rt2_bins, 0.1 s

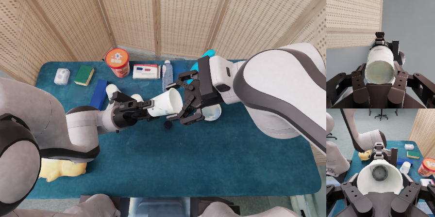R 355 -16 385, -6 80 -59, 100 8 0, 85. L 348 22 361, 6 -81 58, -4 58 82, 55. Camera 153 -11 849, 37 2 -93, 6 -100 0

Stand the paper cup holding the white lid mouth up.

0 128 128 128 128 128 128 0 128 128 128 128 128 128 88
